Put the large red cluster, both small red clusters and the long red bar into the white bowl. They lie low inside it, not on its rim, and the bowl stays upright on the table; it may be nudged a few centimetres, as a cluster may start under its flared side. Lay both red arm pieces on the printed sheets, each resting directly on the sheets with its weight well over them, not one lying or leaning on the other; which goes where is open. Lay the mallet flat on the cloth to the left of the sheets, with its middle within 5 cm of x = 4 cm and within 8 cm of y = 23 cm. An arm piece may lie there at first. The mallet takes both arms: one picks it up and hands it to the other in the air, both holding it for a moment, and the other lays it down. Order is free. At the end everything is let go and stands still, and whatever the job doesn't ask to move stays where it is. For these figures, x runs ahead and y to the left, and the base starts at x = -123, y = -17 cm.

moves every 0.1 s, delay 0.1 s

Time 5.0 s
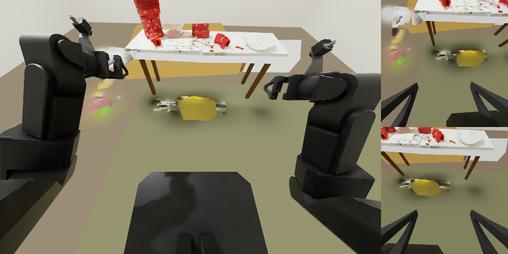C560 R579568329498562578600500503099e604596243 L428564345503571570600500497099e393577258

B520495502
B520496502
B520496502
B520496503
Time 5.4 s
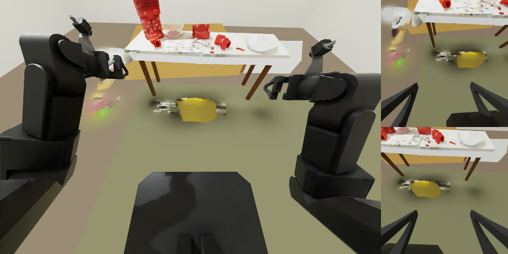C560 R580565331496562578600500505099e606593245 L429562344502571570600500498099e395574257

B520496503
B520495502
B520495502
B520495502
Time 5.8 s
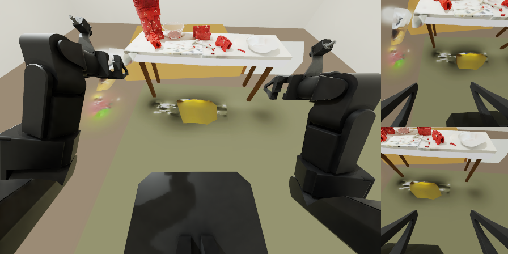C560 R579565330496562578600500505099e606593244 L428561343502571570600500498099e394574256

B520496502
B520496502
B520496502
B520496503
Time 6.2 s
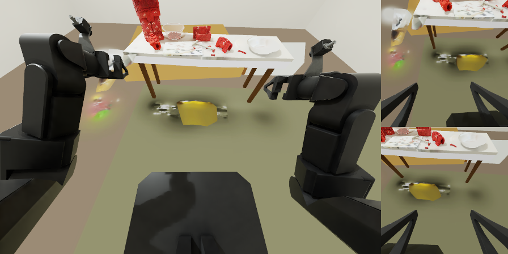C560 R578567332496562578600500505099e605594246 L427563345501571570600500499099e394576258

B520495503
B520495502
B520495502
B520496502
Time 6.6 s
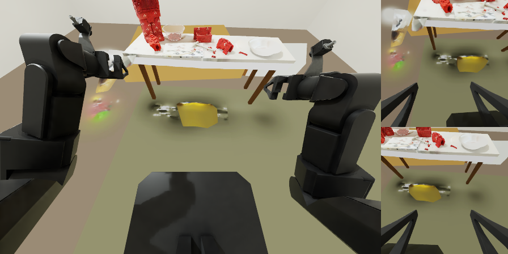C560 R578565327497562578600500504099e603593241 L427562342502571570600500497099e392575255

B520496502
B520496502
B520496502
B520495503
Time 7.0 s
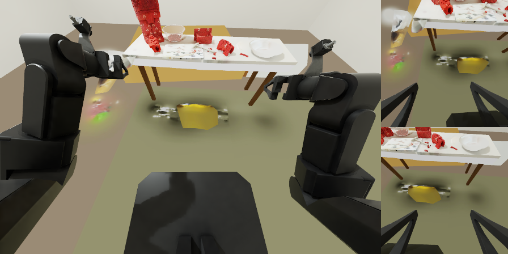C560 R580561335497562578600500504099e606589249 L429558350502571570600500497099e395570263

B520495502
B520495502
B520496502
B520496502
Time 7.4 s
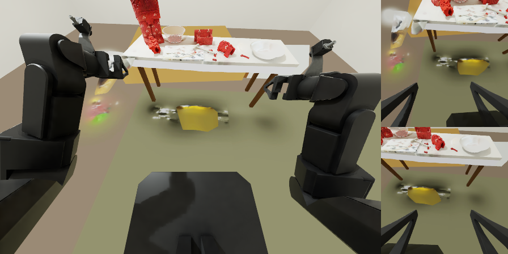C560 R583564329498562578600500502099e607592243 L432561346503571570600500496099e396573260

B521496503
B521496503
B521495502
B520495502
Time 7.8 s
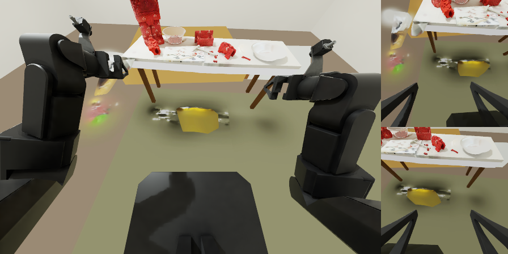C560 R579564331497562578600500504099e605592245 L428561345502571570600500498099e393573258

B520495502
B520496502
B520496503
B520496502
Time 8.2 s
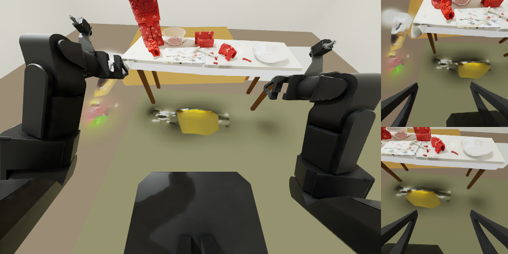C560 R581566330497562578600500504099e606594244 L429563345502571570600500497099e395575258

B520496502
B520495502
B520495502
B520495503
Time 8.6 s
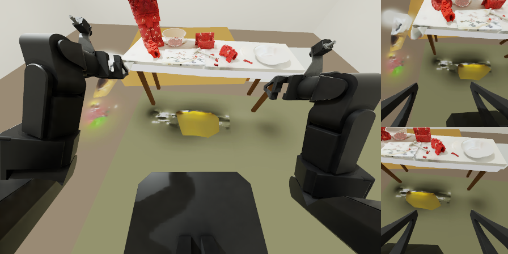C560 R581565333498562578600500503099e606593247 L430562349503571570600500497099e395574262

B520496502
B520496502
B520496502
B520496503
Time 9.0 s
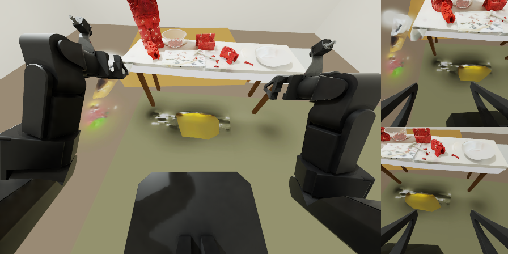C560 R580566329497562578600500504099e605594243 L429562344502571570600500497099e394575257

B520495503
B520495502
B520495502
B520495502
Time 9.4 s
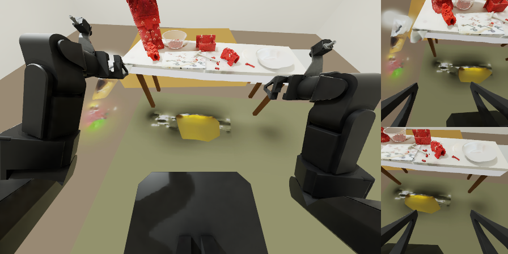C560 R579567326497562578600500503099e604595240 L427564341503571570600500497099e393576255

B520496502
B520496502
B520496502
B520496502
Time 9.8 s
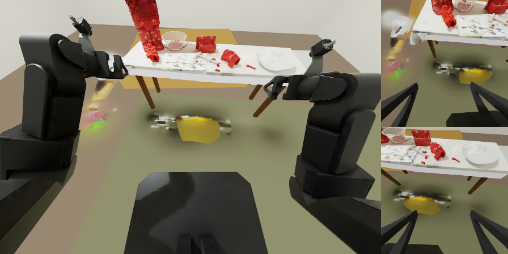C560 R579564331497562578600500504099e605592245 L428561345502571570600500498099e394573258

B520495503
B520495503
B520495502
B520496502
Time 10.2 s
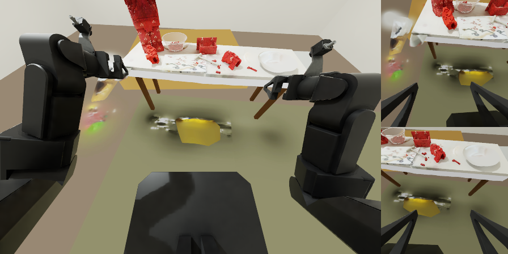C560 R578565331497562578600500503099e604593245 L427561347502571570600500497099e392574260

B520496502
B520496502
B520496502
B520495503
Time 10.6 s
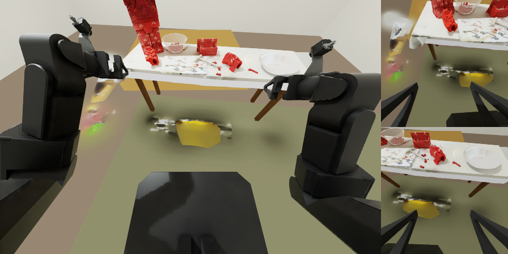C559 R580564331497562578600500504099e606592245 L429561346502571570600500497099e395573259

B520495503
B520495502
B520495502
B520496502
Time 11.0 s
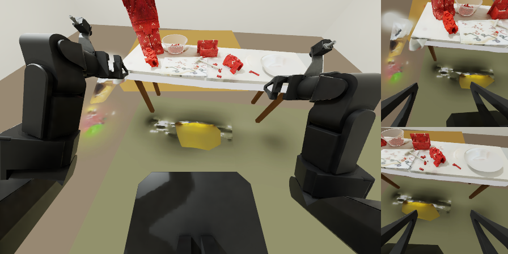C560 R580565329497562578600500503099e605593243 L429562345503571570600500497099e394574258

B520496502
B520496502
B520496502
B520495503
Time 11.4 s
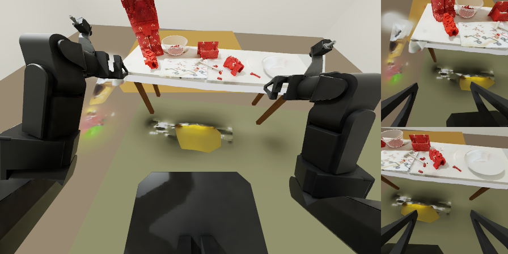C559 R576561330497562578600500504099e602589244 L425558345502571570600500497099e390571258

B520495503
B520495502
B520496502
B520496502
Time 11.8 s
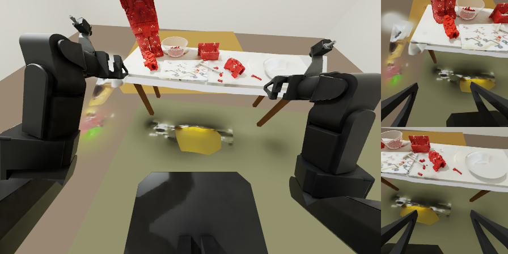C559 R575563332497562578600500504099e600591245 L424560347502571570600500497099e389572260

B520496502
B520496502
B520495502
B520495502
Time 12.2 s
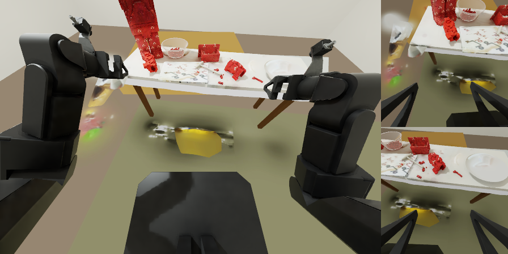C560 R579568332498562578600500503099e604596246 L428564348503571570600500496099e392577262

B520495503
B520495503
B520496502
B520496502
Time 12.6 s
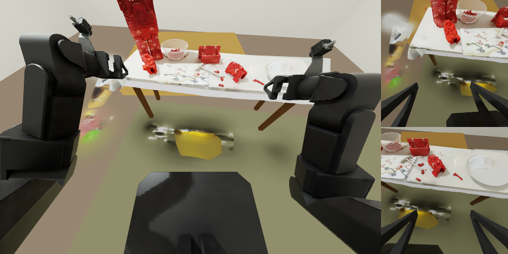C560 R577562330497562578600500504099e603590244 L426558345502571570600500498099e392571258

B520496502
B520496502
B520495502
B520495502
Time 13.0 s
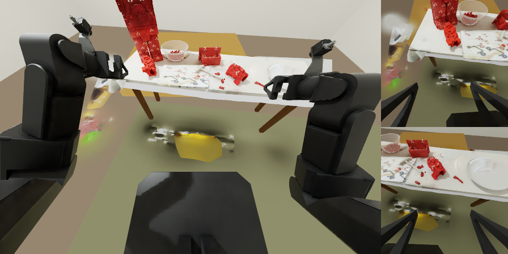C560 R582565331498562578600500502099e607593244 L431561348503571570600500496099e395574261

B520495503
B520495502
B520496502
B520496503
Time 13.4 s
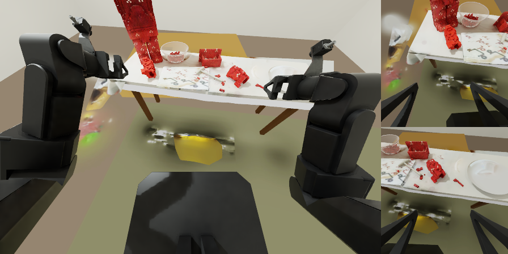C560 R576565333497562578600500503099e602593247 L425561348503571570600500497099e390574262

B520496503
B520496502
B520495502
B520495502
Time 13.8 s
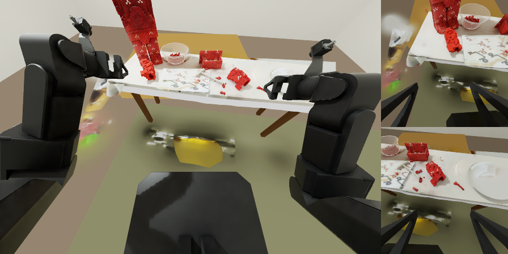C560 R578567329498562578600500502099e603595243 L428563347503571570600500496099e392576260

B520495502
B520495502
B520496502
B520496503
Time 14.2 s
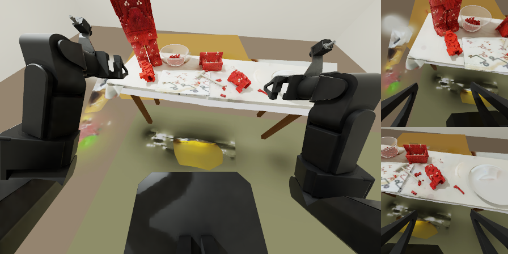C560 R580566328497562578600500503099e605594242 L429562343502571570600500497099e394575256

B520496503
B520495502
B520495502
B515496501
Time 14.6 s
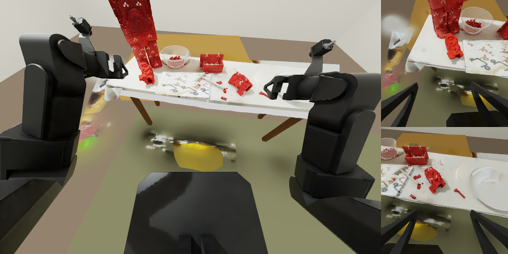C560 R579565329497562578600500504099e605593243 L428561344502571570600500497099e394574257

B511497501
B506498501
hold
hold
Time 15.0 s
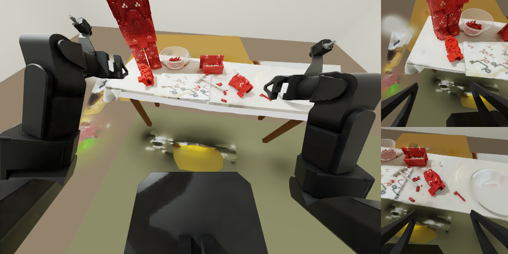C560 R581566330497562578600500504099e607594244 L430563345502571570600500497099e395575258

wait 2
R498501505498498499500 L502502507498498500500
R496502511497496498500 L503505514496496499500
R493505523493492496500 L508508531493494499500
R494508532489489495500e534462532 L509511544489491499500
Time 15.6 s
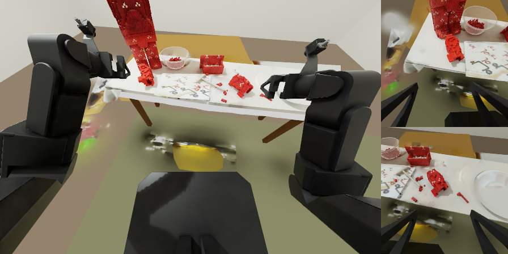C560 R577567332492564576600501509099e608592248 L431565348501574568600498501099e396572262

R495511541486487492500e535452542 L512516554485489499500e510454558
R495513546484486491500 L513520558484488499500
R493516548483486492500 L512521558484487499500
R494516548483487493500e506454549 L515524555484487498500e542468554
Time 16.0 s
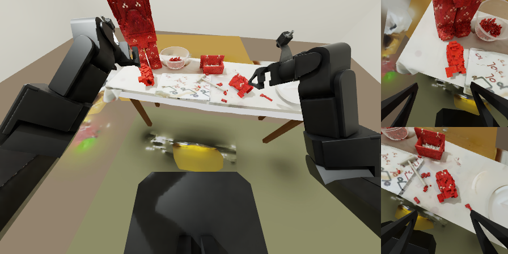C560 R570570347482578560594496533099e616577264 L435570367493585553599497517099e401559281

R497516545483488493500e503453546 L509519546486489499500
R502515544485490492500 L502512539489490500500
R503514536487492494500 L500509527492492500500
R497514530488493497500e489467532 L501507518494494500500e518476519
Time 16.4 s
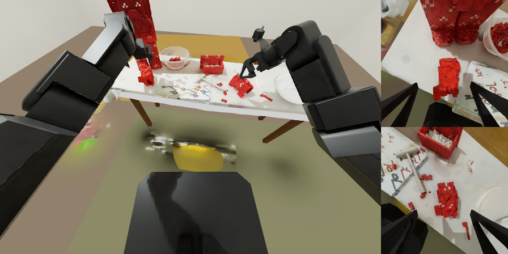C560 R567574363480589540585496552099e616561281 L439577383490592537595499530099e414550297

R496511521491495497500e494470523 L500501510497497500500e506478511
R502506516494498496500 L494495506499499503500
R501504507497499499500 L496494504
R499503503 L497496502
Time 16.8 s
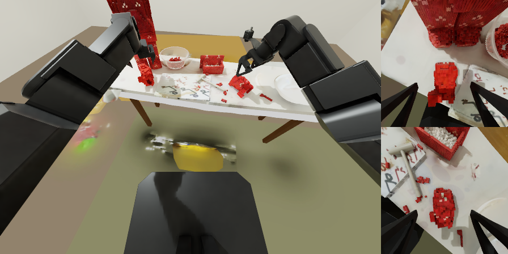C560 R565577371480594529581499559099e613552289 L441580386490594532595499532099e418545301

L497495502
L498495502
L499495502
L499496502
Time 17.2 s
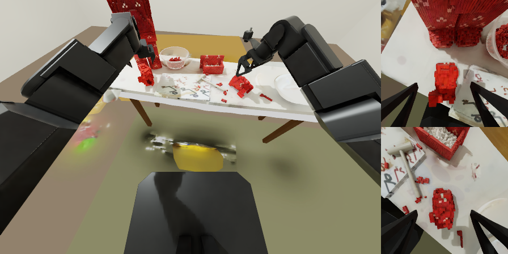C560 R565578371480594529581499559099e613551290 L440579386489594532595500533099e418544301

hold
hold
hold
hold
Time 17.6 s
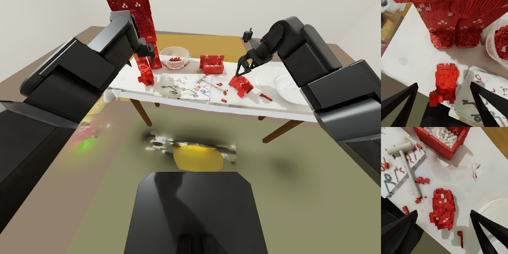C560 R565578371480594528581499559099e612551290 L440578387489594532594500533099e418544301

hold
R497502502500496500500 L504503499
R495506504500491500500 L507506498
R498512504499495500500 L507513498
R502516502e506487501 L507520498e501502500
R503521500e508487499 L508528497e502504500
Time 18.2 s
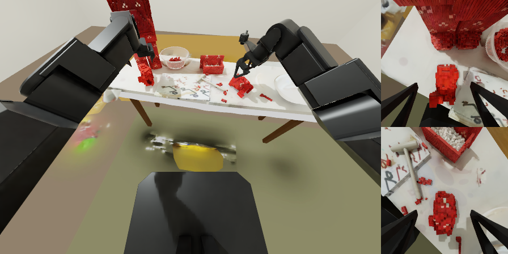C560 R562581372476593527576501565099e611551291 L441579387489594534594499533099e418544301

R511523498500500496500 L500530496
R517520500500503498500 L498529497
R514521498499503498500 L500534494
R512521496498502498500e506496497 L503534492496499499500
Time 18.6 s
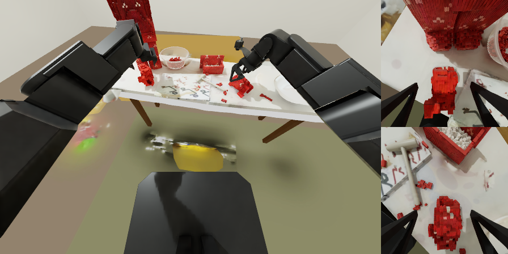C560 R560587373476593528575500566099e612548292 L440584389488593536594500533099e419544302

R510518496e507492498 L506529492497500498500e502508498
R513510498499501497500 L506521494e501503499
R514500502 L499514494498500502500
R512497502 L499508496
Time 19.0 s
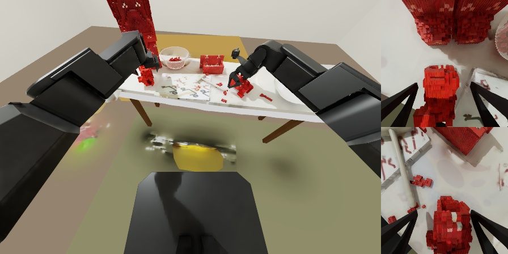C560 R560594372476594525574501567099e612548292 L443591388490594534594498533099e420546302

R512498501 L499508496
R512498501 L499508496
R512498501 L499508496
R509498501501502499460 L500507497499500501460
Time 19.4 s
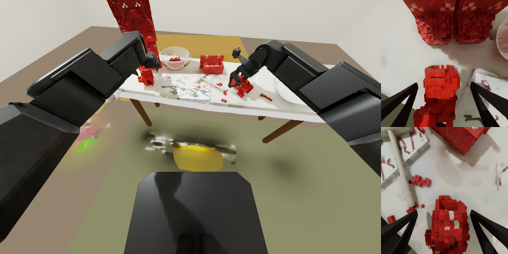C560 R561593372477594526575501566099e612548292 L443591388490594534594498533099e420546302

R504499500501501500460 L500507497499500500460
R501499499500500500460 L501507497499500500460
R501500499500500500460 L500505497499500500460
R500500499500500500460 L501504497499500500460
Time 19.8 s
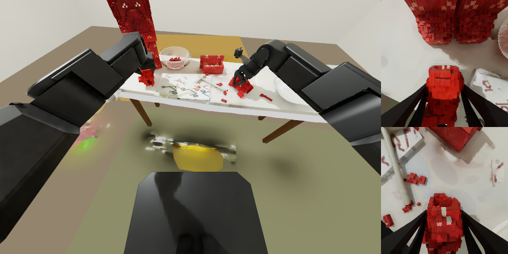C560 R563593372478594526576500565061e613547291 L442592387489594534594499533058e420546301

R500500499500500500460 L500504498499500500460
R500501499500500500460 L500505498499500500460
L500504498
L500504498
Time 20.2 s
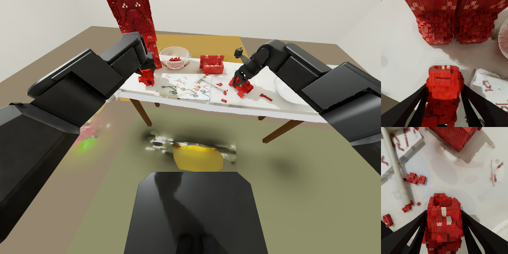C560 R563593372478594526576500565060e613547291 L442592387489594534594499533058e420546301

L500504498
R498499500 L501504498
L500504498
L501504498
L500504498
L500504498
R499491500 L500504498
R499483500 L500504498
R490472502500501501490 L500504498
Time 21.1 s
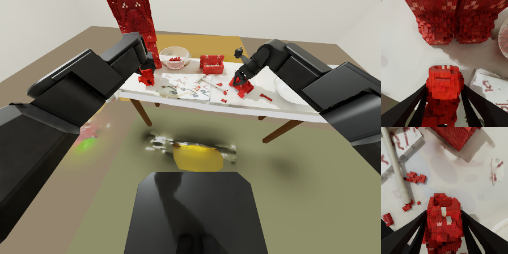C560 R563593372479594525576500565060e613547291 L442592387489594534594499533058e420546301

R483461505 L500504498
R459464507503506501490e485482518 L500504498
R438474506502510502490e472487525 L500504498
R419489500501505500490 L501504498
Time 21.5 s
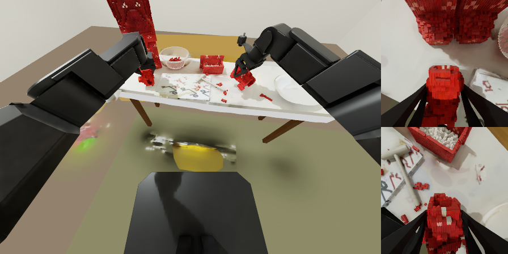C560 R559582374482594529584500554060e611543294 L442592387489594534594499533058e420546301

R417496500500505501490 L501504498
R424498501500507500490 L501504498
R428496504500508500490e446490527 L500504498
R427496504500508501490e442485526 L500504498
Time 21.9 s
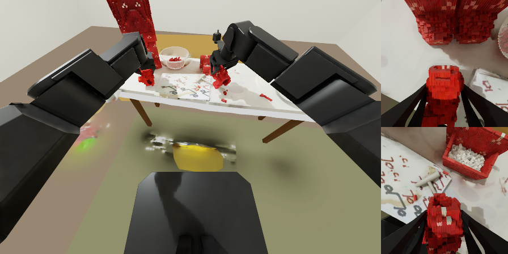C560 R530581374485594531591501542060e593544304 L442592387489594534594499533058e420546301

R432496505500509499490 L500504498
R437501504500510499490 L501504498
R439503503499510499490 L501504498
R453509504499507499490e448489507 L501504498
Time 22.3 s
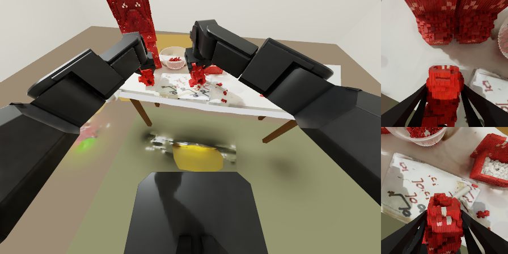C560 R505580375489594533596501529060e571540312 L442592387489594534594499533058e420546301

R466513505499504499490e460490504 L500504498
R487519504499503498490 L500504498
R498523503499503498490 L500504498
R499521499 L500504498
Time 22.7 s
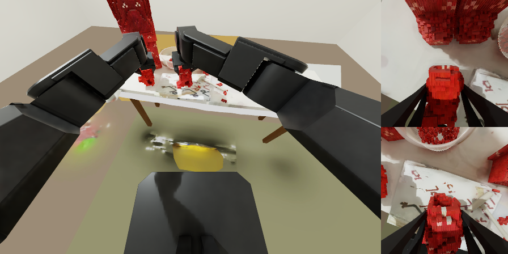C560 R494584377491593534597501523060e557539313 L442592387489593534594499533058e420546301

R496521496 L500504498
R494511496 L500504498
R494504497e495496501 L500504498
R494502498500500500522e496495501 L500504498
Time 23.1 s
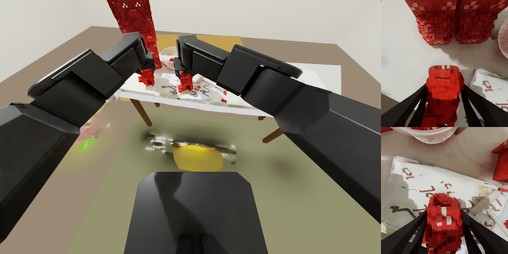C560 R495590377492594533598501522060e557542312 L442592387489593534594499533058e420546301

R496500499500499499522 L500504498
R496498499500499500521 L500504498
R497498500 L500504498
R497498500 L500504498
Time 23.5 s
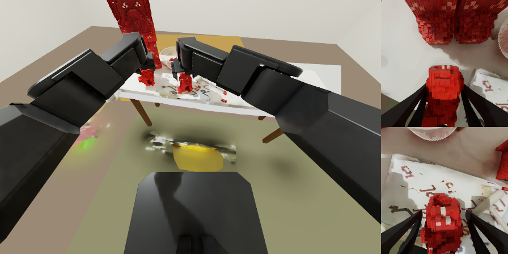C560 R495591376492594533598501522081e556541313 L442592387489593534594499533058e420546301

R497498500 L500504498
R497499499 L500504498
L500504498
L500504498
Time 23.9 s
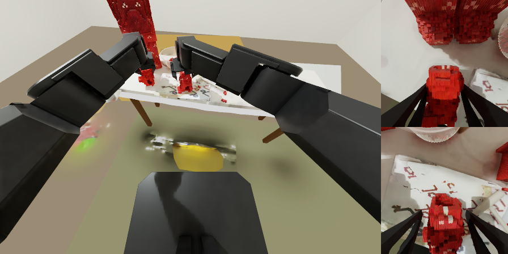C560 R494590376492594533598501522081e556540313 L442592387489593534594499533058e420546301

L500504498
L500504498
L500504498
L500504498
L500504498
L500504498
R500491500 L501493499
R500482500500499500500 L501483500500500500490
R504460500502497500500 L513474495501502500490
R510445500503495501500 L523465491502505500490
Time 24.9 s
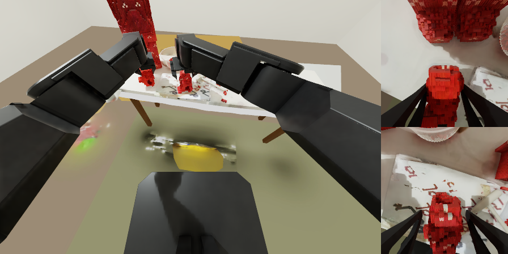C560 R493588376492595531597501523081e558538313 L443592385489594531594500534058e419546301

R529447498506489502492 L540465488504510500490
R549459496506486503492e570477496 L550471483504513500490e499482505
R566477489505482504481e588488486 L548480484504513500490e501482506
R573484488509478502487 L538480489505512502490
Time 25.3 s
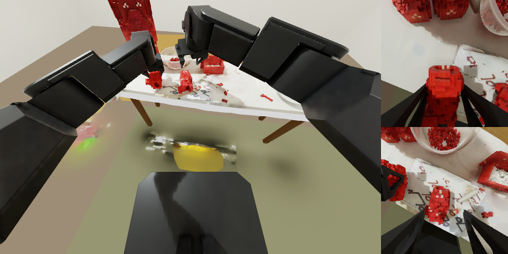C560 R503571373482593533592503540070e574531312 L458590377493595529597499524058e419545302

R571493484508477504479 L522487498504506500490
R570502482506478504487 L514494503504503499490
R563519483504482503486 L507499505503501500490e502490504
R557526487504485503494 L507503502e503490504
